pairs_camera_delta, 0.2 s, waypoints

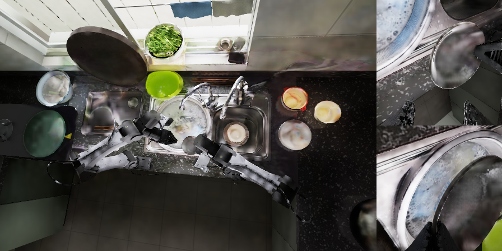R 56 109 1033, -35 0 94, -88 -33 -33, 6. L -76 73 1009, 72 32 61, 63 7 -78, 42. Camera 1155, -17 -21 -96

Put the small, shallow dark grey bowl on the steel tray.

R: position x=-2 y=+1 z=-2 rotation rx=-0.2 ry=-1.7 rz=-0.1 grip=-6 | L: position x=+27 y=+3 z=+25 rotation rx=+1.1 ry=+3.0 rz=-0.1 grip=+1
